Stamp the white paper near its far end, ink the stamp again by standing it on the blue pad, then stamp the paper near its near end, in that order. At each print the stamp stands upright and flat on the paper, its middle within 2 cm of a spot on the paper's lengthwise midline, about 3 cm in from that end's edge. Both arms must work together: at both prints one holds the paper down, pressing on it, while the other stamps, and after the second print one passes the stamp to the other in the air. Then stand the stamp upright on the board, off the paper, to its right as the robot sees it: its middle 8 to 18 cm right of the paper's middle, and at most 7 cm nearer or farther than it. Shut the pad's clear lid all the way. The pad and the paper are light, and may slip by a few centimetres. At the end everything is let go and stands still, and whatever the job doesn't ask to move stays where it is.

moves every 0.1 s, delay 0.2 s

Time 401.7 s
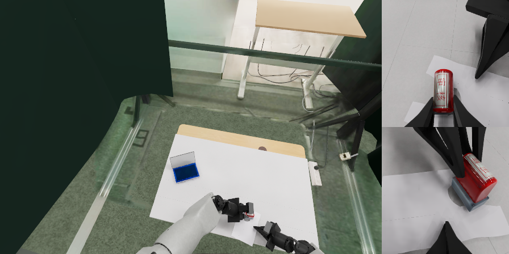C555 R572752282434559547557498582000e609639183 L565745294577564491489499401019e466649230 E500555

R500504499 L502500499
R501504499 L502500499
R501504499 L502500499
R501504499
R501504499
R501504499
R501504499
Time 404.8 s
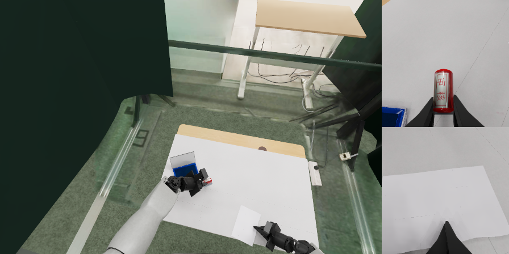C555 R572752282434559547557498582000e609639183 L512733333570564531540500408019e441648225 E500555

R501504499 L467498525500490499490
R501504499 L467498527501490499490
R501504499 L470498526501491500490
R501504499 L481497518501494500490
R501504499 L487502513501496499490
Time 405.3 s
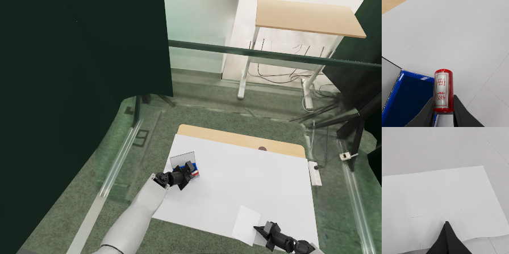C555 R572752282434559547557498582000e609639183 L498734342565565540553500415019e440647227 E500555

R501504499 L488507511500497499490
R501504499 L488509511500496499490
R501504499 L492504512501497499490
R501504499 L496501510
R501504499 L499500508
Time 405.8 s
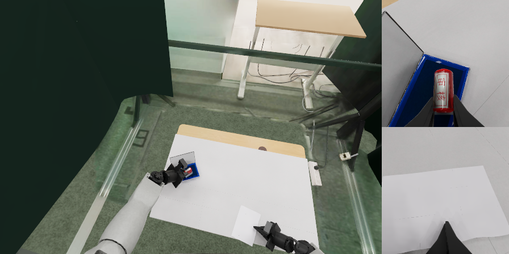C555 R572752282434559547557498582000e609639183 L491739345562566543558499418019e441647230 E500555

R501504499 L500501506
R501504499 L501503504
R501504499 L501504504
R501504499 L501503504
R501504499 L501501504
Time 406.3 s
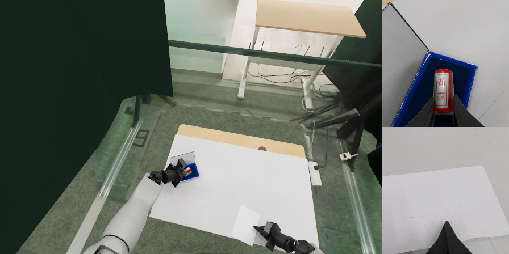C555 R572752282434559547557498582000e609639183 L491742347562565544558499419019e443646233 E500555

R501504499
R500504499
R501504499
R501504499
R501504499
R501504499
R501504499
R501504499
R501504499
R501504499
R501504499
R500504499
R501504499
R501504499 L500490500
R500504499 L500481500
R501504499 L509478488501503500490
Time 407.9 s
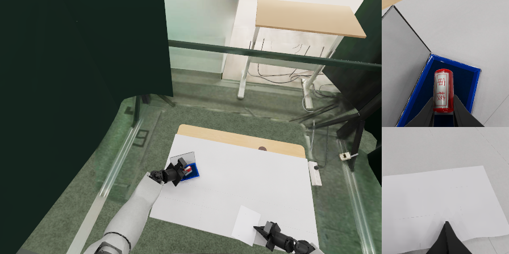C555 R572752282434559547557498582000e609639183 L492740348562564544558500419019e442646232 E500555

R501504499 L513480478501505500490
R501504499 L514486474500506500490
R501504499 L517495470499508501490
R500504499 L520498471499509501490
R501504499 L521498471500509500490
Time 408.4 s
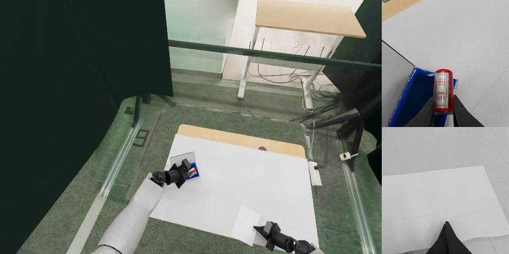C555 R572752282434559547557498582000e609639183 L500733338566564539550500414019e439647225 E500555

R501504499 L514498480500506500490
R501504499 L514500479500506500490
R501504499 L518500476500507500490
R501504499 L523499472501508500490
R501504499 L517499479500506500490
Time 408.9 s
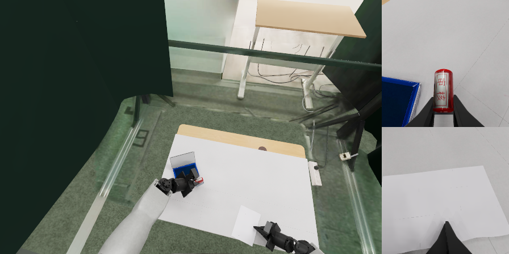C555 R572752282434559547557498582000e609639183 L509733327570564530540500408019e438647220 E500555

R500504499 L516500479500506500490
R500504499 L519499478500507500490
R501504499 L525499473501509500490
R501504499 L518499480501506499490
R501504499 L517500479500506500490
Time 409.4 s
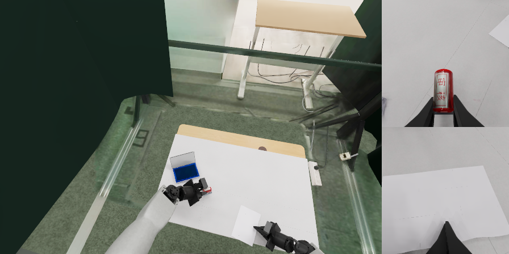C555 R572752282434559547557498582000e609639183 L519734315573564522529500404019e438648216 E500555

R501504499 L521500477500507500490
R501504499 L527499472500509500490
R500504499 L520498482500505499490
R501504499 L520498481500505499490
R501504499 L522499477500507499490
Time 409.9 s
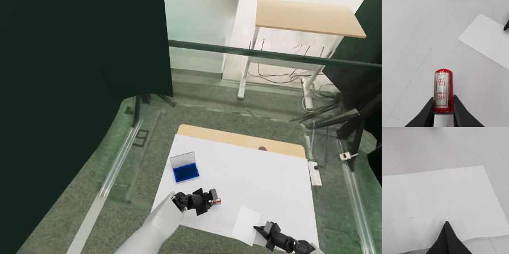C555 R572752282434559547557498582000e609639183 L528735305575565514519499402019e439648214 E500555

R501504499 L527499472500509499490
R501504499 L521498480500506499490
R501504499 L520498482501506499490
R501504499 L523499478501507500490
R500504499 L527500473500508500490
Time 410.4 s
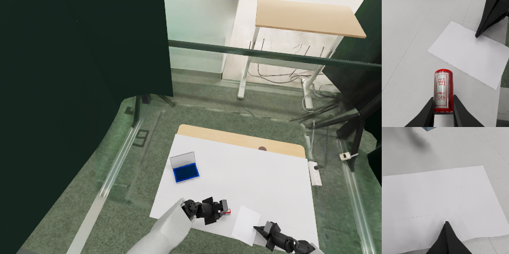C555 R572752282434559547557498582000e609639183 L538736293576565506508500400019e442649212 E500555

R501504499 L522497482500506499490
R501504499 L521496483500505499490
R501504499 L521499478500507500490
R501504499 L524500474500508500490
R500504499 L521498481500506499490
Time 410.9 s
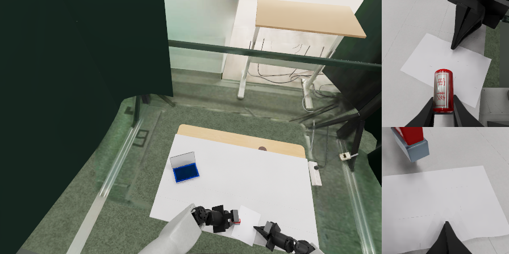C555 R572752282434559547557498582000e609639183 L548737281576565497496500400019e445649211 E500555

R501504499 L516503488500504499490
R501504499 L510510491501503499490
R501504499 L508512491500503500490
R501504499 L509508493500503500490
R500504499 L509504497
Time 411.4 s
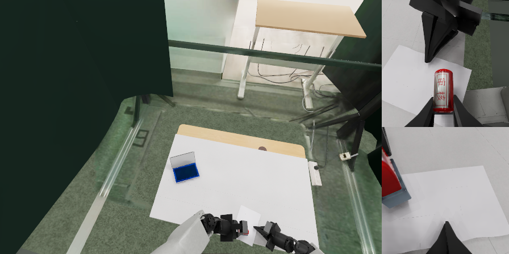C555 R572752282434559547557498582000e609639183 L554741274576565492490499400019e449650211 E500555

R501504499 L506503501
R501504499 L503504502
R500504499 L501505502
R500504499 L501506501
R501504499 L502505502
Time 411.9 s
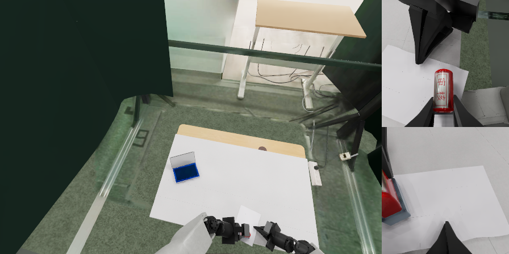C555 R572752282434559547557498582000e609639183 L556744273576565491489499401019e452650212 E500555

R501504499 L503503502
R501504499 L502501502
R501504499
R501504499
R501504499
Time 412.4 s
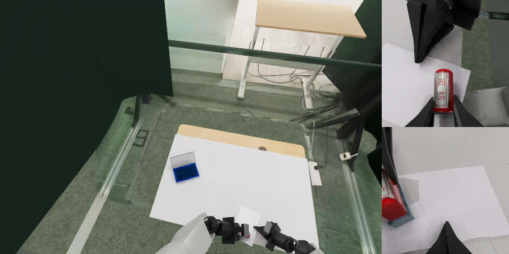C555 R572752282434559547557498582000e610638183 L557745274576564491488500401019e453650213 E500555

R501504499
R500504499
R501504499
R501504499
R500504499
R501504499
R501504499
R500504499
R501504499
R502497498498501499514 L500497500
R502489497498501499508 L500494500
R503476497499496500515 L500488500
R504467495500490501509 L500484500
R507475499500493501507 L499488498
R507474503501491501511 L497486502
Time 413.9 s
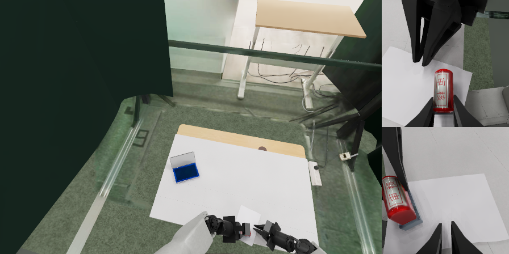C555 R571745280431560541552500586015e614636181 L557742275576564491488501401019e452650213 E500555

R503468503501486501510 L496480507499501499490
R500463503501483502516 L495478515500502499490
R505466507501486501511 L495483518
R506474508501490501506 L496487518501501500490
R498481506501492501509 L497489514
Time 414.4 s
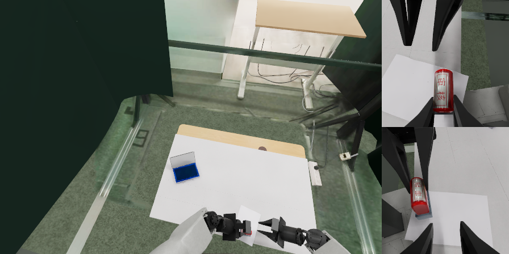C555 R573730281423558525531500595034e624631183 L556735277576564489485500401019e449650213 E500555

R493486505501492501509 L498491510499501499490
R488488503500492502505 L498492508
R492491505501495501500 L498493508500501500490
R494496505 L498495506
R494501503 L499495505
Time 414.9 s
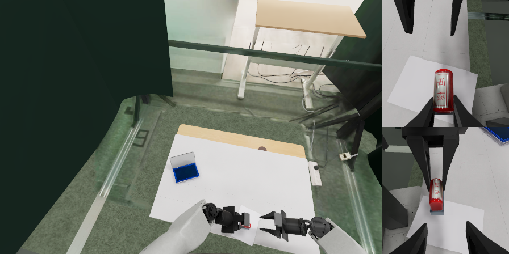C555 R571724283419557515518500598042e629629187 L555732282575564487483500401019e448649216 E500555

R493504500 L499496503
R493503502 L499496503
R492503502 L498496503
R494502501 L499497503
R497501501 L499497502
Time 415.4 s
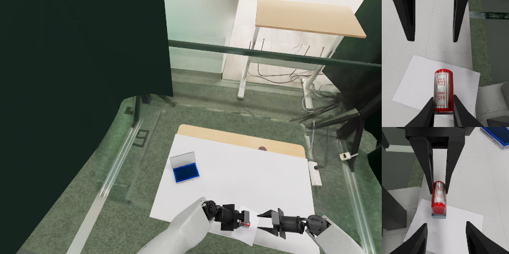C555 R568725284419557515517499599042e628630188 L555731283575565487483500402019e448649218 E500555

L499497501
L499498501
L499498501
hold
hold
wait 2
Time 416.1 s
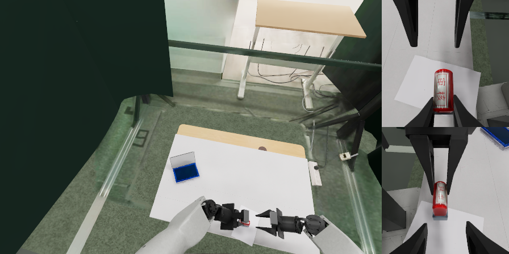C555 R568725284419557515517499598042e627631188 L554730284575564487483500401019e447649218 E500555

hold
R495503498
R491506496499499500500
R487508496
R487508498
R490506500
R492505500
R494504500
